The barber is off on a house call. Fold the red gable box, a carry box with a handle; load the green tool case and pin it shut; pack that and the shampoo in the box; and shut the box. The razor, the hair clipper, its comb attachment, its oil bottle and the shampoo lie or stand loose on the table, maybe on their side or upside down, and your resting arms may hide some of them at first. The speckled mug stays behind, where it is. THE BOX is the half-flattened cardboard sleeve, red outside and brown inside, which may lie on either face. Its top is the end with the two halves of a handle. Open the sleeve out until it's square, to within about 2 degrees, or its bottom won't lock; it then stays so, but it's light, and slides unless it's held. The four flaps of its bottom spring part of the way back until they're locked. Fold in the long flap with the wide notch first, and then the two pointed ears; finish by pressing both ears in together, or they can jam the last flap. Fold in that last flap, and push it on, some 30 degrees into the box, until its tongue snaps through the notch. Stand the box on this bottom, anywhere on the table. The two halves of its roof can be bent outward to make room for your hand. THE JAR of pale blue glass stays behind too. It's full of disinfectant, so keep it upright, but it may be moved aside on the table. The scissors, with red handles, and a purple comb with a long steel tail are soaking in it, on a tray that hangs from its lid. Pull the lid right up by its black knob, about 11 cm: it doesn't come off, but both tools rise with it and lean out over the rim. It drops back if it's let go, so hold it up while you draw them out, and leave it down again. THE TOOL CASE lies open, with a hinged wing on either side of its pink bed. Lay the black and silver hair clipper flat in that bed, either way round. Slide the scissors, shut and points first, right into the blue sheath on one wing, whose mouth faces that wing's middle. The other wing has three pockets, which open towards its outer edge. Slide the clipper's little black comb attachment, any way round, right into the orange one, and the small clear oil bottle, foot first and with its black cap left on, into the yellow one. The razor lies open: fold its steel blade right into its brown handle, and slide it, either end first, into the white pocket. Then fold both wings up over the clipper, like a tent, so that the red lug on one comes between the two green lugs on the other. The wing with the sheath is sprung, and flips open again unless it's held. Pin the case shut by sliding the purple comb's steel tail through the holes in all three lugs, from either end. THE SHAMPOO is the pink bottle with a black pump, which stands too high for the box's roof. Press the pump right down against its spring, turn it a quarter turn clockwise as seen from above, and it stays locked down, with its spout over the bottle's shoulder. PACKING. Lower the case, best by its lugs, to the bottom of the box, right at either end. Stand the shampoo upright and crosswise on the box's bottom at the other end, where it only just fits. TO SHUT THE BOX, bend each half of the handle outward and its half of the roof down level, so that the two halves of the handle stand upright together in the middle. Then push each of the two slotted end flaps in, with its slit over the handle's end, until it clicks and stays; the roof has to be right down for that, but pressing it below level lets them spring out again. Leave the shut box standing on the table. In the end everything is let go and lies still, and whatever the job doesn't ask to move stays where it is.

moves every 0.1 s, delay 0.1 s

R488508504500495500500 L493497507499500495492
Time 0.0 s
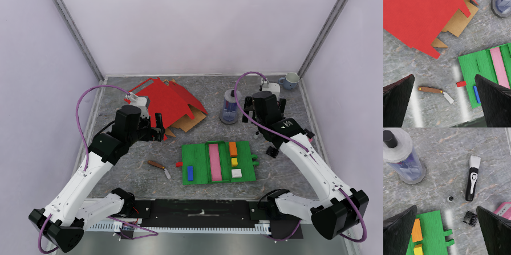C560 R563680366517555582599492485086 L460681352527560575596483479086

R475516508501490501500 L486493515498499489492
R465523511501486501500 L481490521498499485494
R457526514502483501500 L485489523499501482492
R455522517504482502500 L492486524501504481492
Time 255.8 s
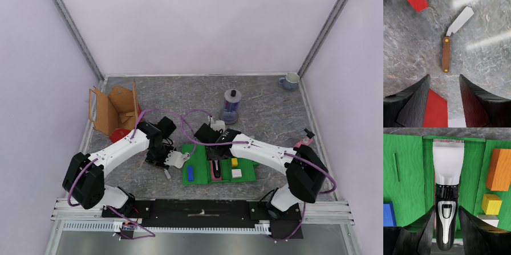C560 R521720338499590544600498507033 L460723332513599494463499407041

R501493502503502500490
R501493502
R500494501
R500494500
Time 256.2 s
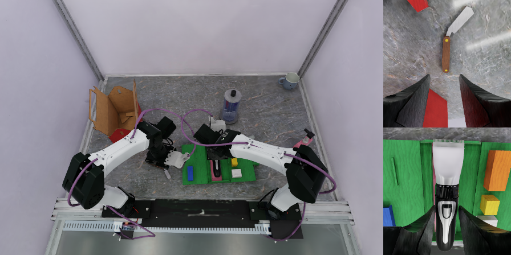C560 R521720338501589546600497505033 L460723332513599494463499407041

R499494500
R498494500
R497495501
R497497501
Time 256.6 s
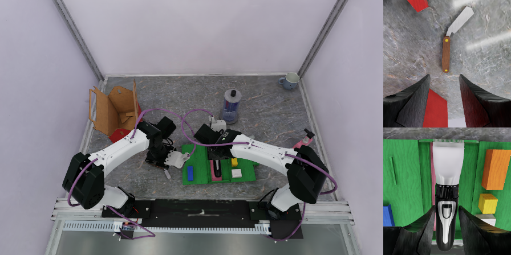C560 R522719338500589546600497505033 L460723332513599494463499407041

R498499501
hold
hold
R500506496500498500490 L498513500
R500511493 L496524500
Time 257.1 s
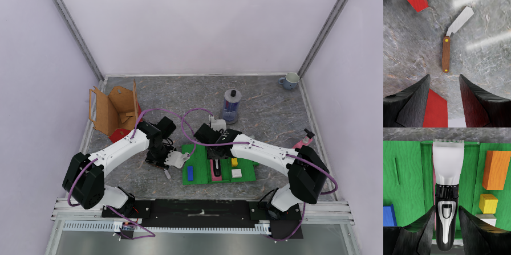C560 R521718338500589546600497505033 L459724332513599494463499407041

R500512493 L497524500
R501517494 L498523504501501499500
R503520497 L501518509503501497500
R503521498 L500519508503501497500
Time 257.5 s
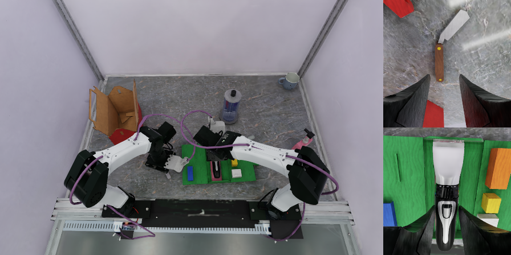C560 R521720337498588547600498507033 L458732330511599492463496407041

R502523498 L500517507503502498500
R502523499 L500513508503501498500
R502523499 L501509509503501498500
R502522499 L501506509502501498500
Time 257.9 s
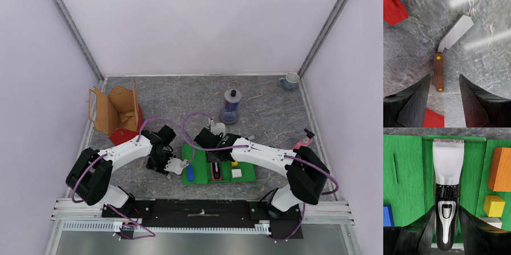C560 R521723337498588547600499507033 L458737330512599492462497407041

R503519498 L499506508
R503518498 L498507506
R504517498498499497490 L498509505
R504517497498499497490 L498508504
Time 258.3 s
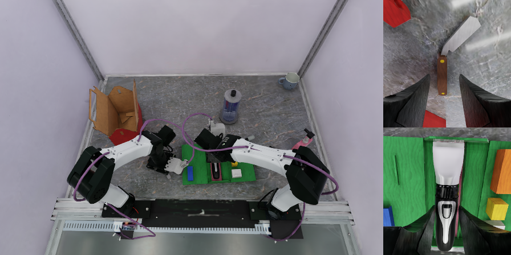C560 R520723337496588548600500507033 L457739331512599492462498408041

R505517497498499497490 L499505505
R505517496497500497490 L499502505
R505515497497500497490 L500500505
R503509498 L500500504
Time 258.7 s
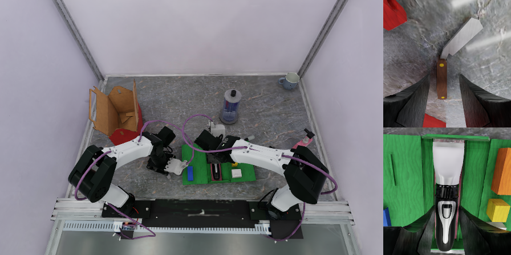C560 R521727337499588547600498507033 L457740331512599493462498408041

R500503500 L499500504
L499500503
L499500503
R500499499500499500514
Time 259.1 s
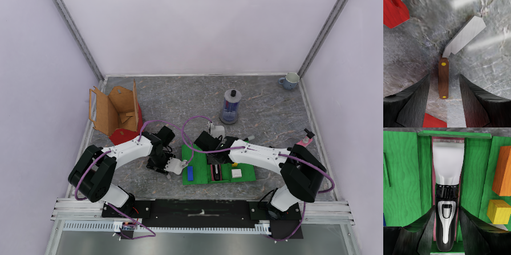C560 R521728337499589547600498507033 L457740332513599493462499408041

hold
hold
R501500499499500500493
R502500499499500500491
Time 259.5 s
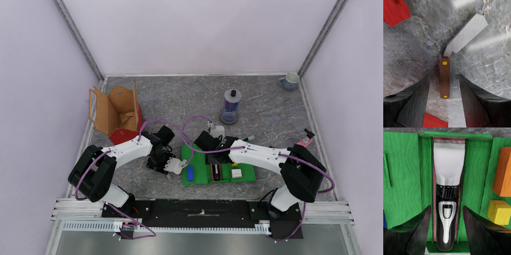C560 R521728337498588547600498507044 L457740332513599494461499408041

R501500499499500500493
R501500498
R500500498
hold
R501500499500500500518 L501500500500500500489
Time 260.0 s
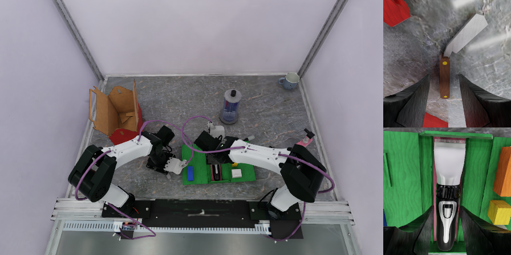C560 R521728337498589546600498508037 L457740332513599493461499408041

R501500499500500499518 L501500500500500500489
R501500499500500499513 L501500500500500500492
hold
R502500500
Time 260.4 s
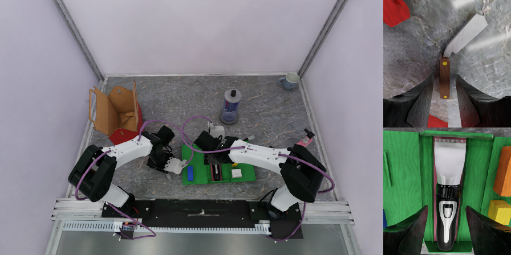C560 R521728336498589546600498508054 L457740332513599493461499408031

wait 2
L501499500500500500485
L500499500500499500485
L500499500500499500489
hold
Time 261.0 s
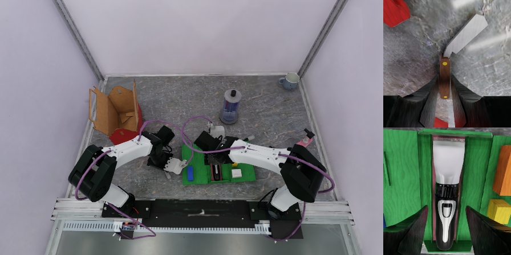C560 R521728336499589546600497508054 L457741332513599493461499408016

hold
hold
L500499500500500500484
L500499500500500500484
L500499500500500500487
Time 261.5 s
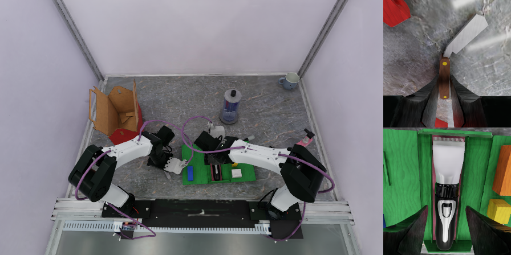C560 R521728336499589546600497508054 L457741332513599493462499408014

L500499500500500500487
L500499500500500500487
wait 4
R500481501 L500486500
R500463501 L500472500
R513451503500495501500 L501460501
R525446507501490502500 L501453501
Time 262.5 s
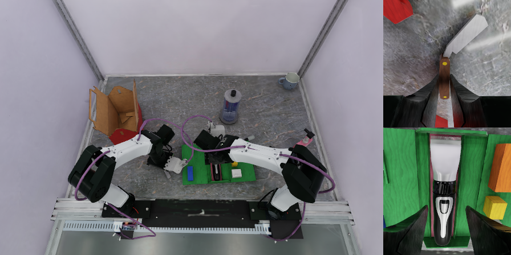C560 R521721337499589546600497508054 L457735333513599494462499408014

R541461505499484500505 L498462500500497500490
R547476503497481498505 L496472499498494502490
R544490500495477498500 L495481499497493503490
R543501497493475497500 L496488504497489503490
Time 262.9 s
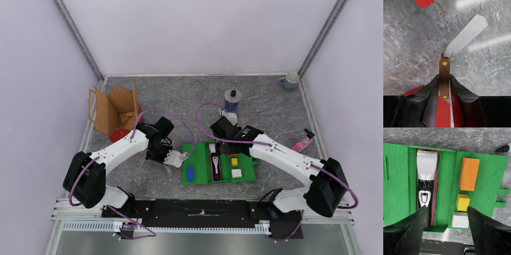C560 R535709341493587550599498517058 L458725334514599495464501407014

R541505497493473498500 L497493510497485504490
R538504498494472499500 L497499513496482504490
R536505499495471500507 L497501515497480504490
R535505499496471501507 L498501516498480504490
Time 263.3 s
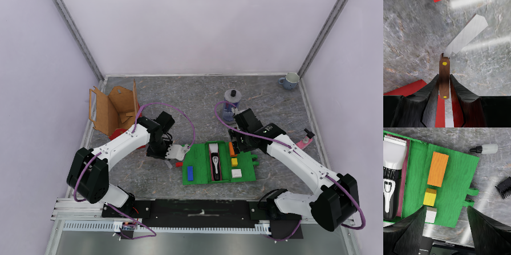C560 R552709342489589544594495533060 L459724338513599494478497403014

R534507500496471502505 L499500516499480504490
R533508500497471502500 L500500517499480505490
R531509501497470503500 L499501517499479505490
R530510501497470503500 L498501516500479505490
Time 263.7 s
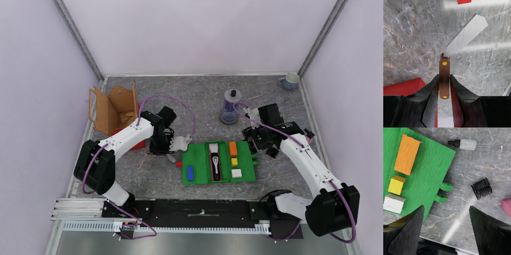C560 R567709344485590540587494548065 L460724342512599494496494400014

R530513502497470504500 L498501516500479505490
R529516504497470505500 L498500516500479505490
R528515506498470506500 L500500517500479505490
R514508507501475506500 L498500513501484505490
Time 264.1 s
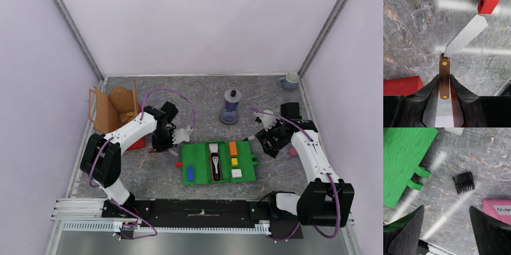C560 R582715343479593530577497564065 L462724347511599495515493401014

R514506510503476506500 L498501511501485505490
R516508512504476507500 L498501511500484505490
R524513513503476507500 L499501514500482505490
R517511511502482507500 L498501513501485505490
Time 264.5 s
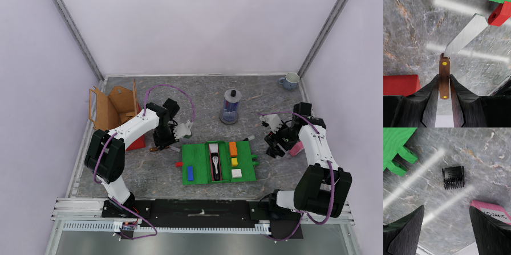C560 R591719345474593525565498576065 L463725349510599495529493405014

R502504509503486507500 L499501513501482505490
R491496509504490507500 L501501515501478506490
R487494508504493507500 L504501519501474506490
R488495507503495507500 L505502521500471506490
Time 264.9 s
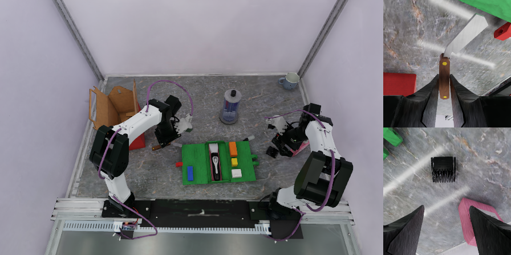C560 R595721346473594523558497581065 L465725353508600496546493411014

R487496506503496508500 L504502518500469506490
R488496506502497507500 L504502517500469507490
R490498504501498506500 L505502516501469507490
R493500502500499504500 L506502516501469507490
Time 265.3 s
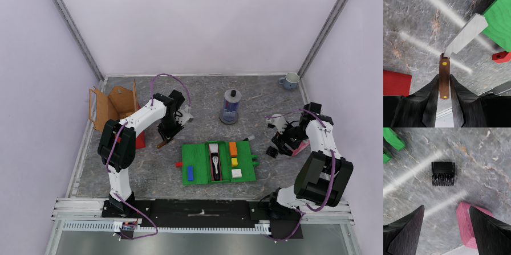C560 R593720347468592524556498583065 L468726359505600497568494427014

R496501500 L506502516501468506490
L507502515501468506490
L507502515501468506490
L507502515501468507490
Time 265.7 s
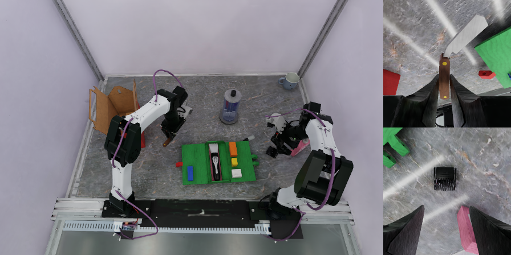C560 R592720347465591524555499583065 L473726363504600498586496450014

L507503515502468507490
L508503515502468507490
L508503514502469506490
L509503514502469506490
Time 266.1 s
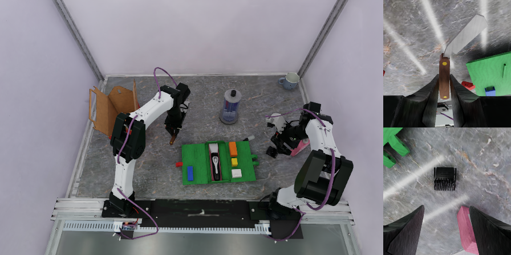C560 R592720347465591524555499583065 L476727367501600499597499477014

L509503514502469506490
L510504513502469507490
L510504513503468507490
L511504511503469507490
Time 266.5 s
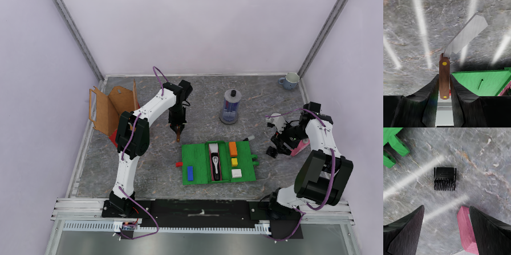C560 R592720347465591524555499583065 L480727371499600499600501506014

L513504510503469507490
L515503510504470506490
L516504510504469506490
L515504508504469507490
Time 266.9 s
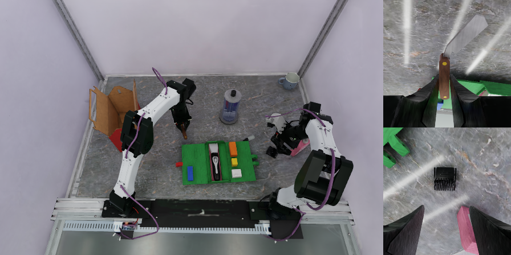C560 R592720347465591524555499583065 L486728374497600500594503534014

L515505508504469507490
L516505508504469507490
L516505506504469507490
L516505507505469507490
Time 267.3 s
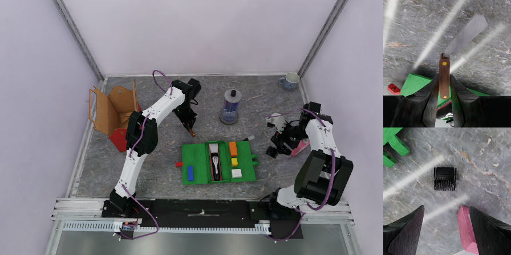C560 R592720347466591524555499583065 L492728376494600501580504559014

L515505505505471506490
L514505504505474506490
L510505504504477506490
L505504504504484506490
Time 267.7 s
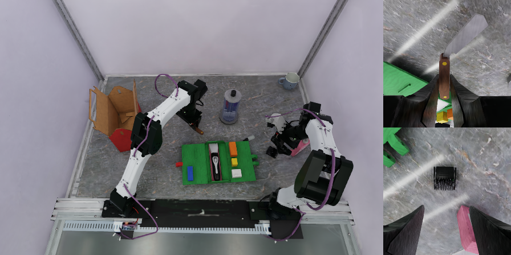C560 R592720347466591524555499583065 L499728377493600502563503578014

L502504504503487506490
L501504503503488506490
L503504503503489506490
L504505502504489506490
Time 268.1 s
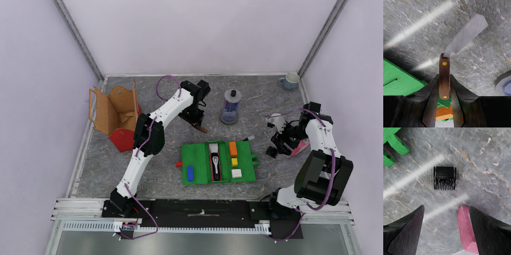C560 R592720347466591524555499583065 L501728378492600502552503585014

L505505501503489506490
L502505501503491506490
L499504503503494506490
L495505502502497506490
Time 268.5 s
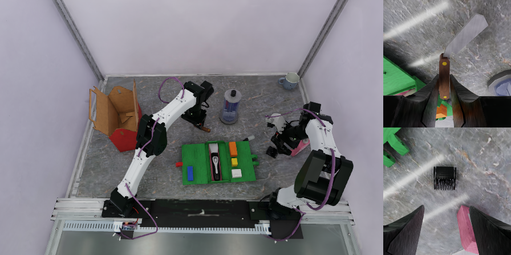C560 R592720347466591524555499583065 L504729377491600502545502590014

L494504502502499506490
L494504502502500506490
L494504502502500506490
L495504502502500505490
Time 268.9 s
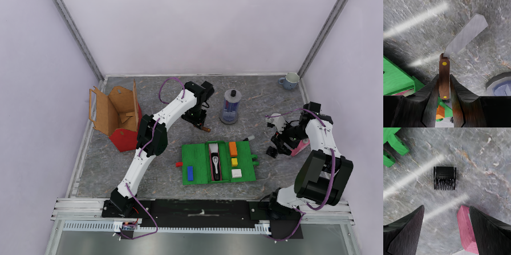C560 R592720347466591524555499583065 L503729378489599502543503590014

L496503501502501503490
L498501500
hold
hold
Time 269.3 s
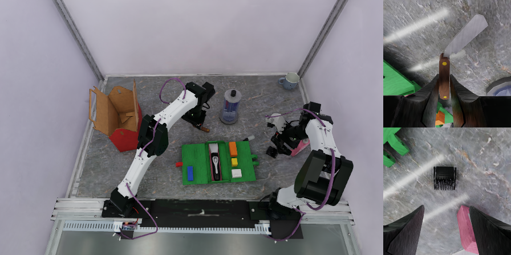C560 R592720347466591524555499583065 L502730378485599504543503590014

hold
L501497500
L502495501
L502494502
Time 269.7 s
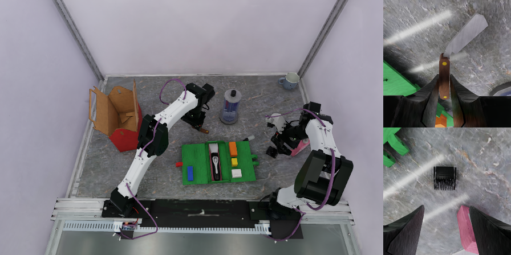C560 R592720347466591524555499583065 L501731377484599502543505590014

L502494501
L502495501
L502494501
L502493501
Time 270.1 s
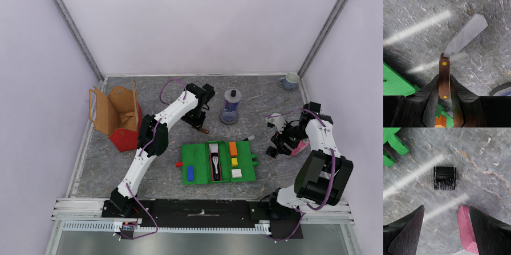C560 R592720347466591524555499583065 L501732377484599503543504590014

L501494501
L501495500
L501497500
hold
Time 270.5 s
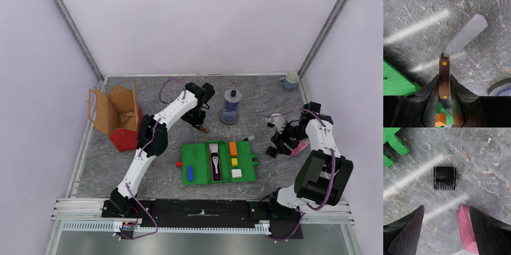C560 R592720347466591524555499583065 L502730377486599504543503590014

hold
L500502500
L501502500
R499513500499500498500 L501507500
R499526500497500496500 L501512500
R499537500496500494500 L500517500
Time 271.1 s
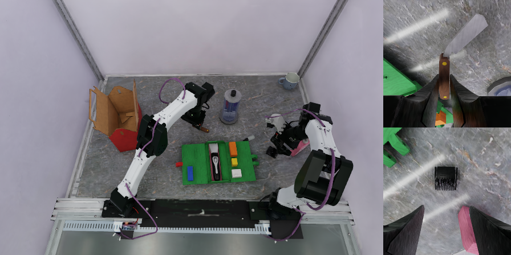C560 R591723346466592521555501584065 L502730378486599505544502590014

R502540503497500492500 L500521498
R505531507501501493500 L500520499
R507523510503501494500 L501518501
R507517512505502496500 L502517502
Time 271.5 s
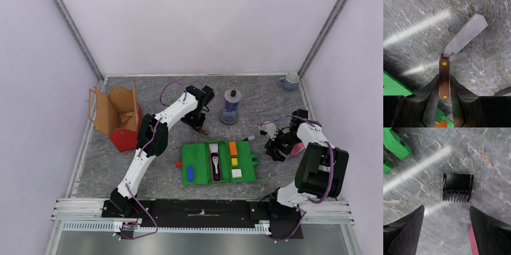C560 R590734344470594515554504584065 L501736377485599503544504590014

R506516511504501497500 L502517501
R505512508503501498500 L502511501
R504506507503500498500 L501507501
R504501508503500498500 L501503501
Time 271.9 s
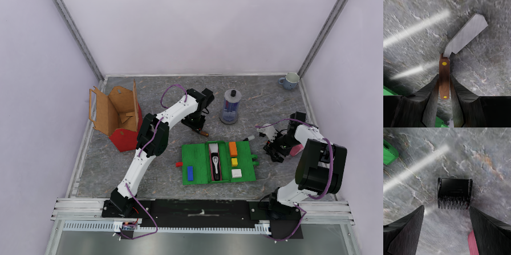C560 R591738345471594517555502583065 L502739377485599504544503590014

R504499506503500498500 L500503500
R503499505 L499503499
R503499504 L499503498
R502499503501500499487 L499502498499500501514
